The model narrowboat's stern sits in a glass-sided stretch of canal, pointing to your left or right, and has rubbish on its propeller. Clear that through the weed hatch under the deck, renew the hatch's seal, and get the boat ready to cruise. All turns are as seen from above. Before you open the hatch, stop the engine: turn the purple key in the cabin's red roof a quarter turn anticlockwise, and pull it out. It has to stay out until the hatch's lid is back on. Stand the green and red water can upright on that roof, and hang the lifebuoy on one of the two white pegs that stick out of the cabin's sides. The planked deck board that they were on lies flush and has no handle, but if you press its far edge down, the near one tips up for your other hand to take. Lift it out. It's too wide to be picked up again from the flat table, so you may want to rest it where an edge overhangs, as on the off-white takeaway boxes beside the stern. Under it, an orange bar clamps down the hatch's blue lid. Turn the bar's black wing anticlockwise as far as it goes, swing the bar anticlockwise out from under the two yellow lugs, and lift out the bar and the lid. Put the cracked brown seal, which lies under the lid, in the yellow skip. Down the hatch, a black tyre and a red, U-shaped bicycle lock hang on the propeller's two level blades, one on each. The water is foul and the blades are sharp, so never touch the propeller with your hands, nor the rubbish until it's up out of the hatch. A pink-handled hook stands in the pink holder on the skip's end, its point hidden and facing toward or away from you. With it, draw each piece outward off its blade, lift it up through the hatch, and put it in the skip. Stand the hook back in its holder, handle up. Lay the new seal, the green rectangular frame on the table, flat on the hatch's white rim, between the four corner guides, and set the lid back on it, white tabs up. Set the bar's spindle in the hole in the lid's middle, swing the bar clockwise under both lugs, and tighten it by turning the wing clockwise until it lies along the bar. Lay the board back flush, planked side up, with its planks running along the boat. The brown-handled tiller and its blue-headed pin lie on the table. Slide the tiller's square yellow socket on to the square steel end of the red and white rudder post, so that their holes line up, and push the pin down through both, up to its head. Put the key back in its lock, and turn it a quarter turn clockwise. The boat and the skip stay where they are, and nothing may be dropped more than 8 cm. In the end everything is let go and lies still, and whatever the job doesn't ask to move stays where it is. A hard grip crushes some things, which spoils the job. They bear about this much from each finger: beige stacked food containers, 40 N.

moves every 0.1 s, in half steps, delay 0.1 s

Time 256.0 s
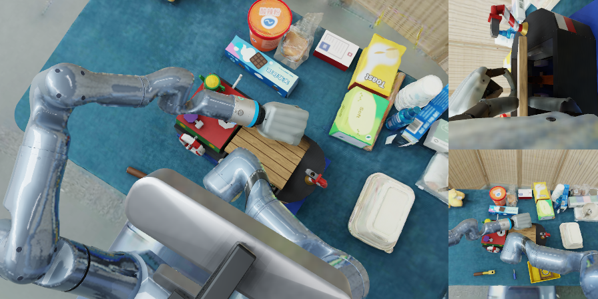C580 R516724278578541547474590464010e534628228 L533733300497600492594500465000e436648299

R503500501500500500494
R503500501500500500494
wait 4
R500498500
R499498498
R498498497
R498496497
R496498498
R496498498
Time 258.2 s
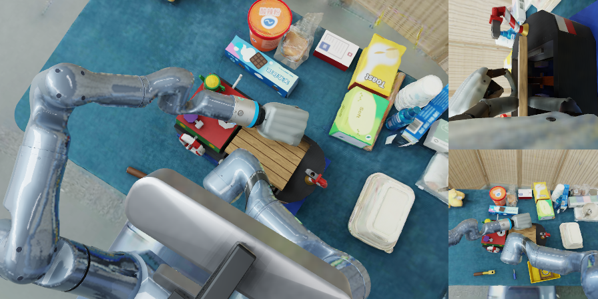C580 R516723278578541546474590464010e534628228 L533733300497600492594500465000e436648299

R494498494500500500518
R497498495500500500515
R490488476502498499508
R480476456
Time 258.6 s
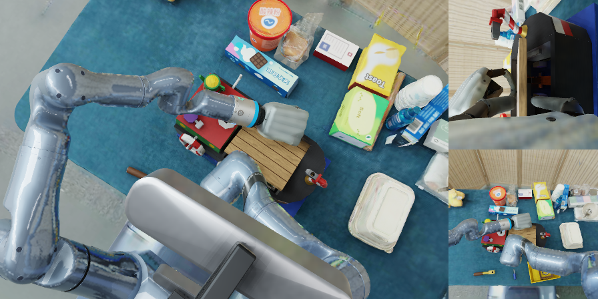C580 R514722274579541546474590464021e535626227 L533733300497600492594500465000e436648299

R515480463
R553486475503494498500
R577492477505496497500
R547496486
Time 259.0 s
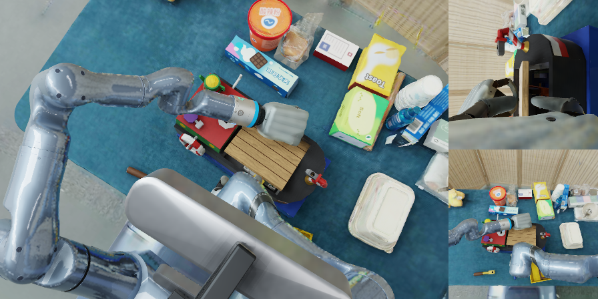C580 R521719267577540549476590465021e540620222 L533733300497600492594500465000e436648299

R547496488503498498500 L501498502
R558494484 L502496503
R577494477503498498500e562496460 L502496503
R548496487e543502474 L503496501
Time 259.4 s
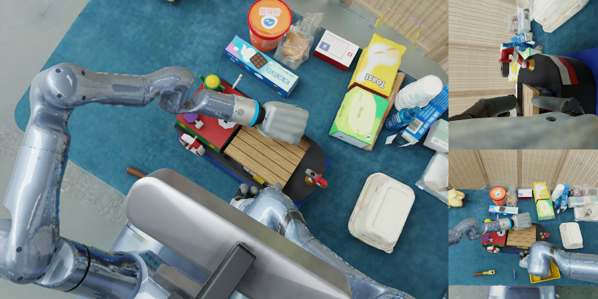C580 R533718263577538552477591466021e550618216 L533733301496600492594501465000e436648299

R547496488503498498500 L504496502
R558494484503496498500 L505496504
R574494476504498495500 L507496503
R547498486 L504498500
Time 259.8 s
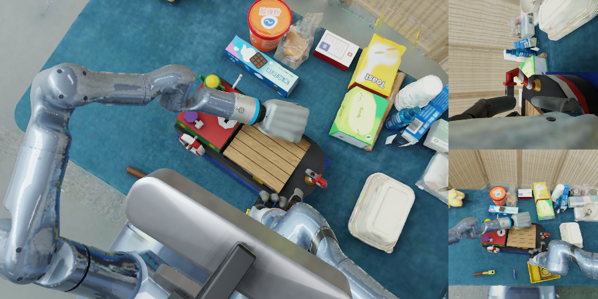C580 R542717260576536554479592467021e557617209 L533732302496600493594501465000e437648299

R547498486502498499500 L503496498
R560496483504496500500 L503492498
R577494472503498498500 L504490500
R546496484 L504492500
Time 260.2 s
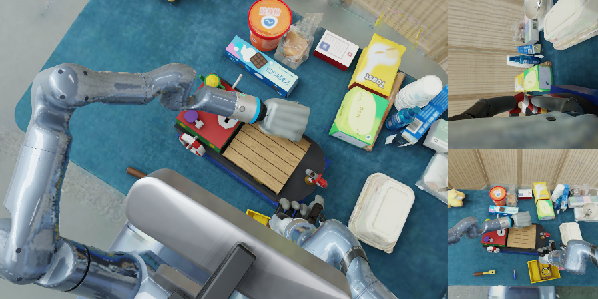C580 R553716257574534558481593469021e563615201 L533732302496600492594501465000e437647299

R548496483502502499505 L500482496
R559496481503498498505 L495468491
R575496473503500498500e534504440 L495460491
R548498483e523506461 L498472497
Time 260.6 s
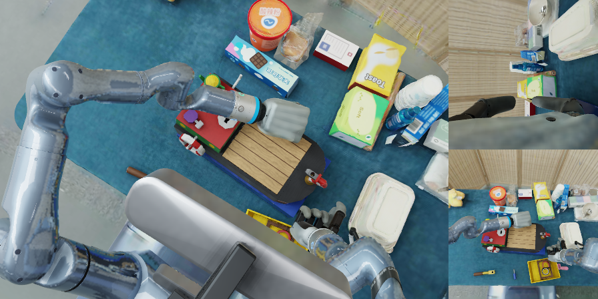C580 R564715253573533560482594470023e568614192 L532727301496600493594501465000e436643299

R549498480501500497500 L497468495
R559496481503496498500 L494456490
R575498473503500498500 L494446490
R548498483 L498466492
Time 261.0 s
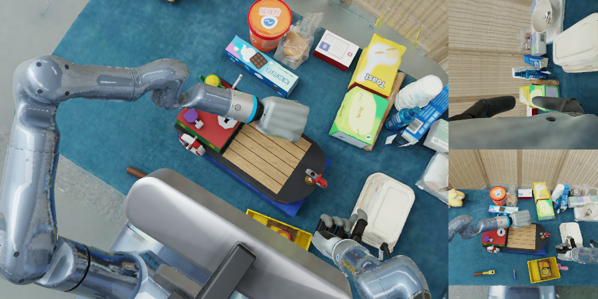C580 R575715249572531562484594471023e572614183 L530720299496600493594501465000e433638298

R547498481502500499500 L502484496
R552498482503496498500 L503494498
R561500477 L503494498
R546500484502500499500 L503496498
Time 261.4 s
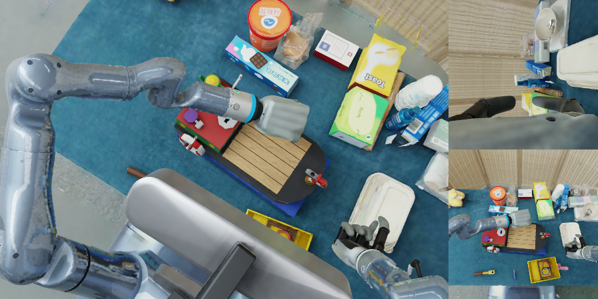C580 R584715246571529564486595472023e573615177 L530719299496600493594501465000e432636298

R529500490 L503496498
R524500490 L503496498
R523500491502500499500
R526500489
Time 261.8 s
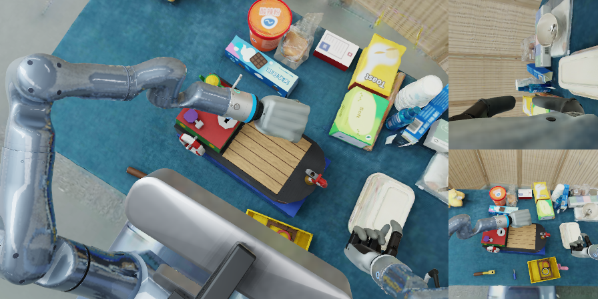C580 R589715244571528565486595473023e574615173 L530718299497600492594500465000e432636298

R521500492
R517500494e505510485
R516502492502500499500e505510485
R514504492
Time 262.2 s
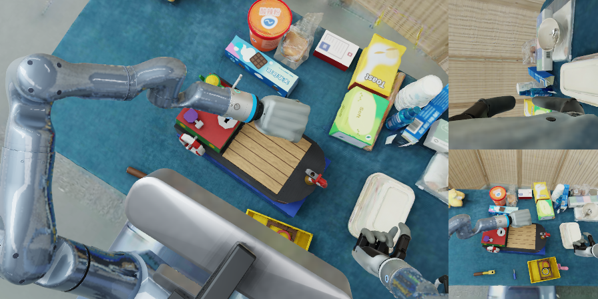C580 R593714243571528565487596474023e575616171 L531718299497600492594500465000e432636298

R515502493
R513500494
R509500495
R505500497
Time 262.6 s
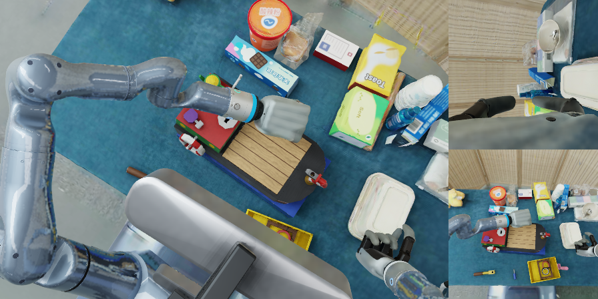C580 R594715242571527565487596474023e575617170 L531718299497600492594500465000e432636298

hold
hold
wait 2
L482482494497494499514
L466462490495488499506
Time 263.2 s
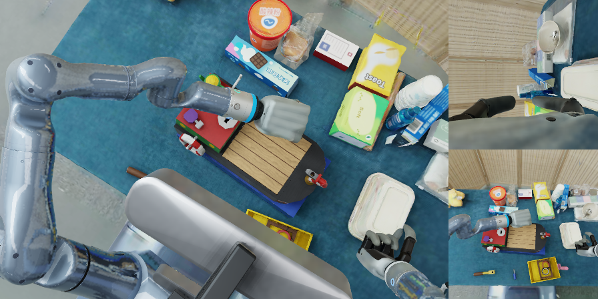C580 R595715242571527565487596474023e575617170 L528716297497600491594499467003e426638298

L448472491492480498500
L434492491492474498500
L432504487488472500505
L431504490486472499507
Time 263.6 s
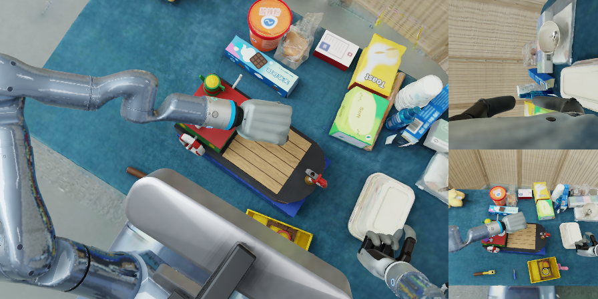C580 R595715242571527565487596474023e575617170 L516713294501599484598496482004e408649297

L429504491489472497505
L437504492492476498500
L437502492492480498506
L433502489487480498506
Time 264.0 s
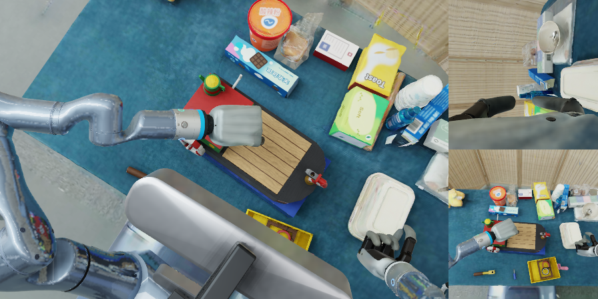C580 R595715242571527565487596474023e575617170 L505713290505597478600494496004e393661291

L438502490486482499500
L437502489484488496506
L431500486477492493506
L437502484477494493505
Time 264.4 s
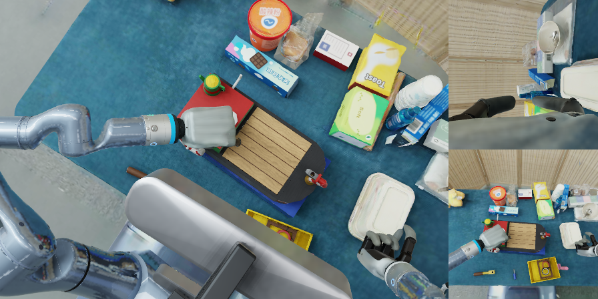C580 R595715242571527565487596474023e575617170 L492713287511593465599491506008e380659282

L438504486479490489507
L433508482482486485507
L440512485486486488505
L444518485489480486506
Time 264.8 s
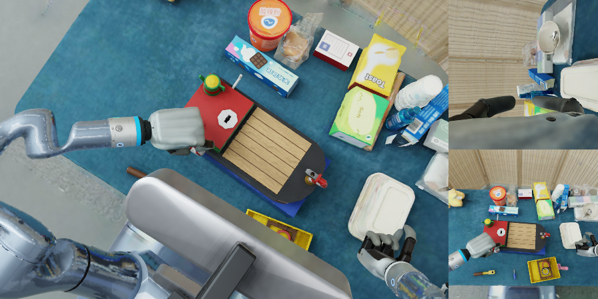C580 R595715242571527565487596474023e575617170 L479715284522586455597484516012e370650271

L440524482491472482506
L461518486493480488505
L468520489498478492506e476526433
L458532488499470491506
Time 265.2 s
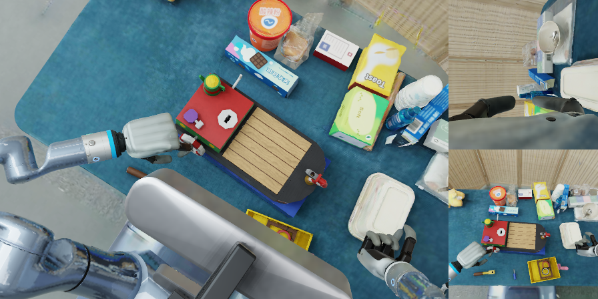C580 R595715242571527565487596474023e575617170 L470719282536583458592476531016e363654254

L455544483491462493507
L460546487496462498506
L464552487495462503507
L467558487491462508506
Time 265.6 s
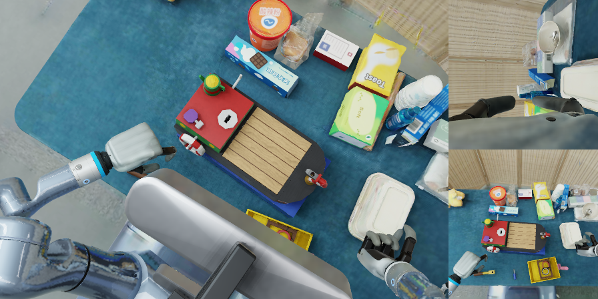C580 R595715242571527565487596474023e575617170 L461729279547582467580476555020e362663232

L472560489486464508507
L473560490485464509506
L472564491482466513507
L472562491480468514506
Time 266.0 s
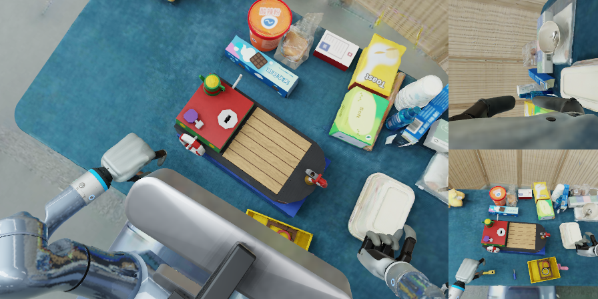C580 R595715242571527565487596474023e575617170 L455742277548582470565489575025e372673208

L474556492481472511507
L476550496483476510506
L480540498487482510505
L483532499491486505506
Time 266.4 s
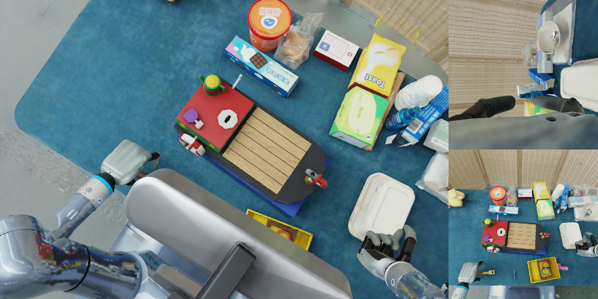C580 R595715242571527565487596474023e575617170 L451752275547582468552503585029e386680194

L485528498494488501506
L487522498497490499505
L493514500500492500500
L495512499498494501500
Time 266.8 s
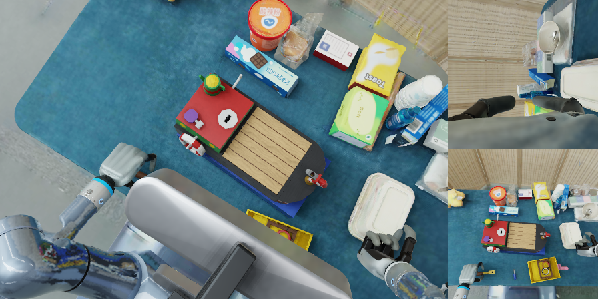C580 R595715242571527565487596474023e575617170 L448757275550581470545506589031e391682191

L495512499497496499500
L492514498497496499500
L491512501500494500500
L494510501
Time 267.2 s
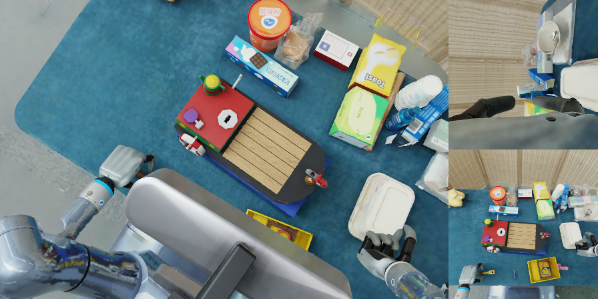C580 R595715242571527565487596474023e575617170 L447760274551581470543507590031e392682191

L498506501
hold
hold
hold
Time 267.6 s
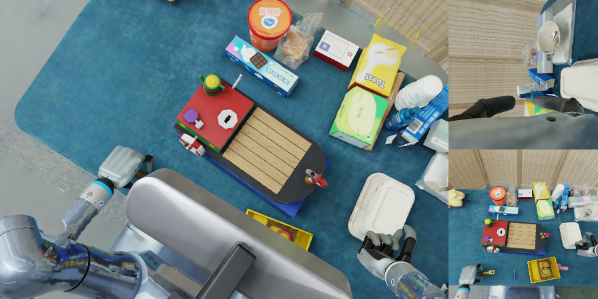C580 R595715242571527565487596474023e575617170 L447761274551581470542507591031e392682191

L500512500498498501500
L500522500
L501522497500498500500
L503516501502498499496
L501512502
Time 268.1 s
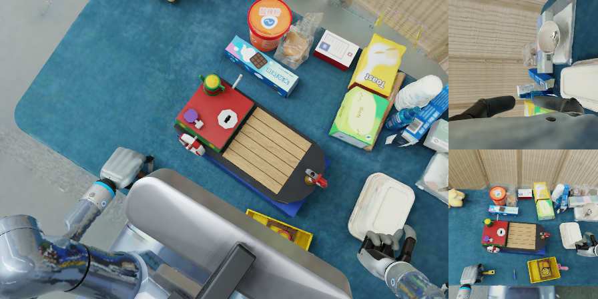C580 R595715242571527565487596474023e575617170 L447765274551581471540507591031e393684191

L501512502
L501512502
L503512501
L503508501500500500486
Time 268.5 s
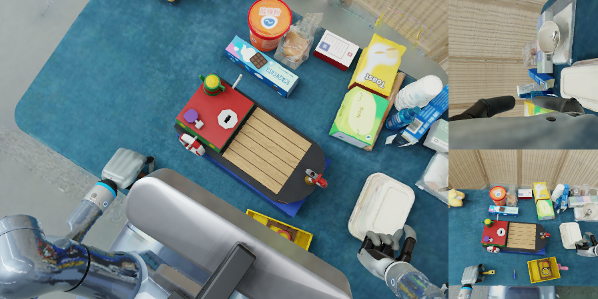C580 R595715242571527565487596474023e575617170 L447768274551581471540507591031e392685193

L504506500500500500486
L503502498500500500479
L502500499500500500484
L498500501500500500491
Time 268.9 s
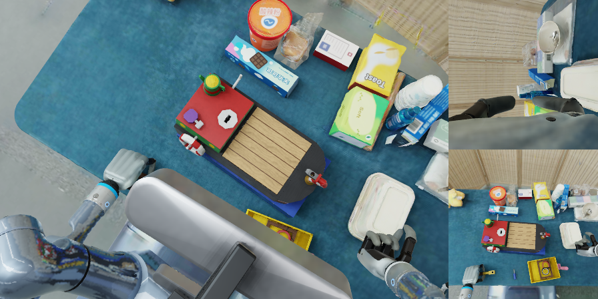C580 R595715242571527565487596474023e575617170 L448768274552580471540507591013e393686193

L498500501500500500491
L498500501500500500491
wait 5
L498470501
L498438501
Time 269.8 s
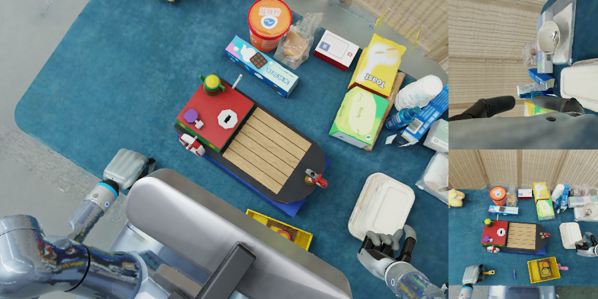C580 R595715242571527565487596474023e575617170 L448764274552580471540507591013e390682192

L493414500500502493491
L488406496501506486491
L486400497504512476491
L487396498506514468491
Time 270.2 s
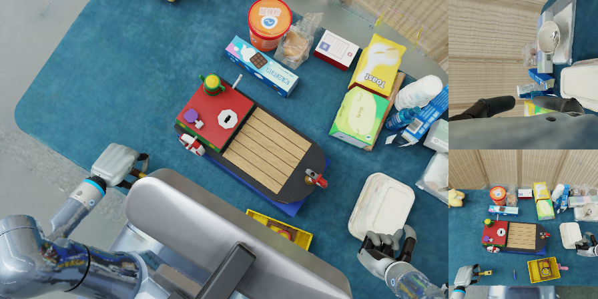C580 R595715242571527565487596474023e575617170 L446746274560574470544501590013e381669198

L487392501502518468491
L487390501500520472491
L489388502497524476491
L491390501492526479491
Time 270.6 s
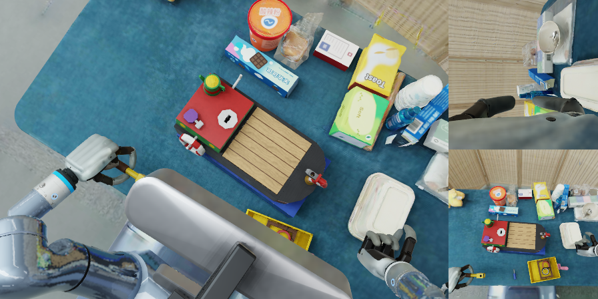C580 R595715242571527565487596474024e575617170 L444723275572557461553491585013e362643225

L509398504488530484491
L526408505487534487491
L549436508490534492491
L561468508491532496491
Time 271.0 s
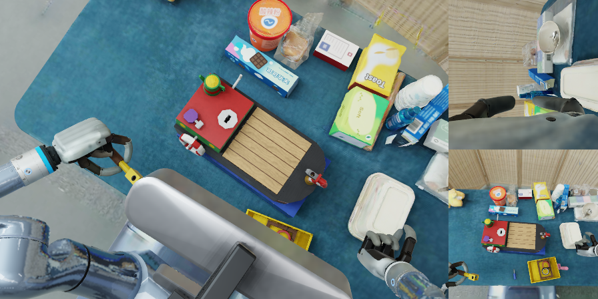C580 R595715242571527565487596474024e575617170 L449704276568544441569492572013e366623246

L552484506492522498491
L552498509491520505491
L564508510487522513491e530498573
L561508508491520512491e532500569
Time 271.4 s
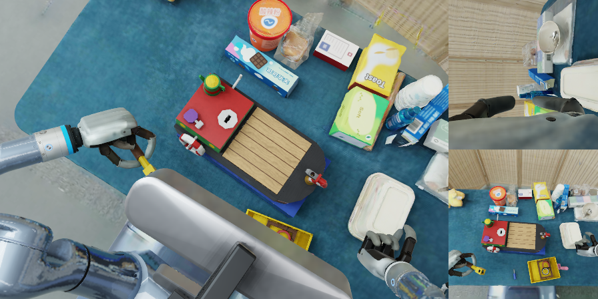C580 R595715242571527565487596474024e575617170 L463703278555539426580501560013e372620261

L552510506491516520491
L547514504485514530491
L541510506488512535491
L532510506495508538491
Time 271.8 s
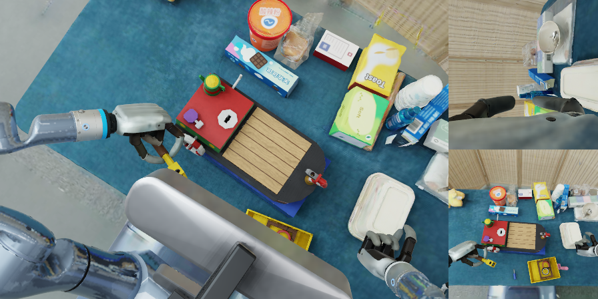C580 R595715242571527565487596474024e575617170 L471704279542539418582521553013e382615270

L525510506499502540491
L521510504501500541491
L519508505507498538491
L521506508510496540491e641420471
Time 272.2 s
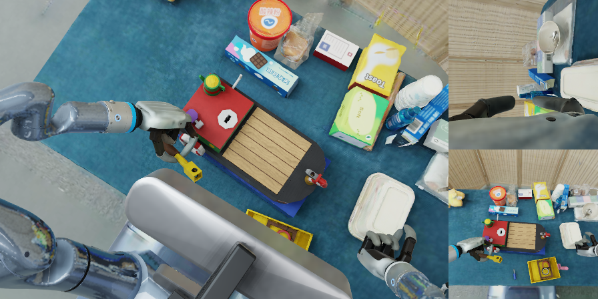C580 R595715242571527565487596474024e575617170 L476706279533546417573543553013e400605274

L525504511516488542491e658418445
L530500515522480545491e689416407
L534498522532476546491e703422371
L537494531544470546491e724434321
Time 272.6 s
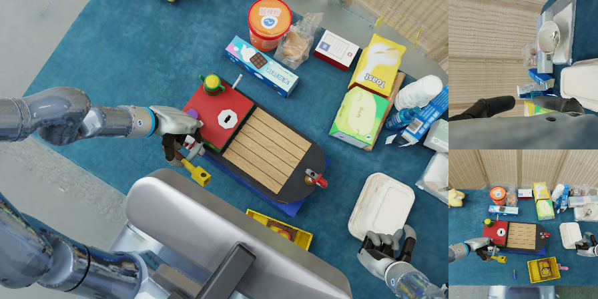C580 R595715242571527565487596474024e575617170 L479709276527551418562555555013e421596268

L546490542556468539491e710454299
L554484551566468532491e696484270
L571484553571476513491e634502338
L586490542564480494491e589524407
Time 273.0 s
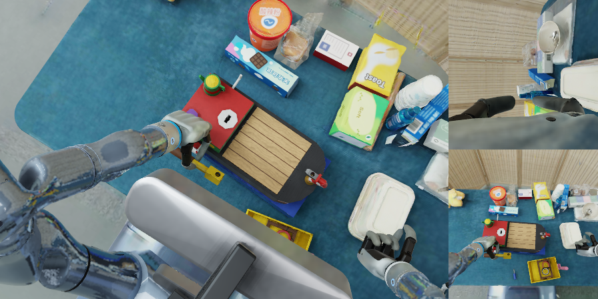C580 R595715242571527565487596474024e575617170 L489710280532575442539546580013e447592250

L545502517537502499491
L537510511519508493491
L558512514517506482491
L553516510518512487491
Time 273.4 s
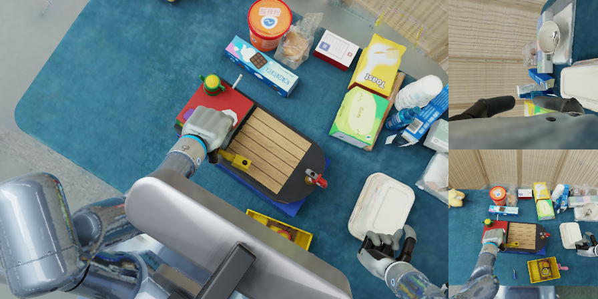C580 R595715242571527565487596474024e575617170 L501711283538582458543525587013e459597244

L552516513515514482491e541538541
L561516512513516476491e543550556
L542514507510514485491
L542512507506510494491
